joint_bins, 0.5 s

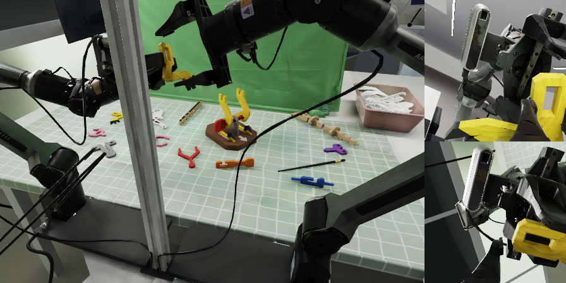R joints 87 54 -74 -4 50 104, 26 -14 409, 5 90 -44, -23 -42 -88, 80. L joints -68 51 -25 29 -54 -60, 30 9 398, -4 -89 46, -87 26 43, 26. Camera -390 -207 531, 81 25 -54, 29 -96 0

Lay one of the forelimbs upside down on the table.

127 127 131 129 124 126 205 128 128 128 128 128 128 0
